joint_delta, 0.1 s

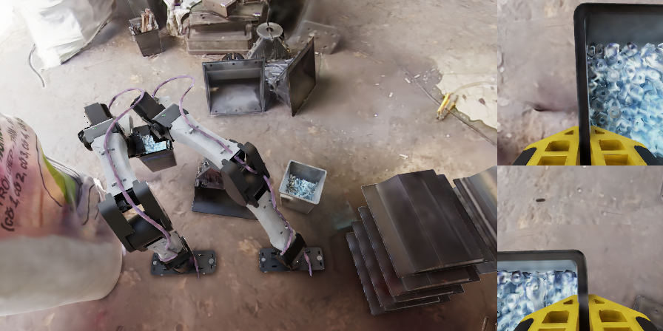R joints 50 124 121 -52 18 30, 388 219 192, 58 22 -78, 28 -96 -6, 4. L joints 30 84 75 -56 12 11, 315 312 189, 46 3 -88, 26 -96 10, 4. Camera -193 -42 921, 51 0 -86, -2 -100 -1

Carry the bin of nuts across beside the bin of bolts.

R497491495505496511496 L499495504509509495496
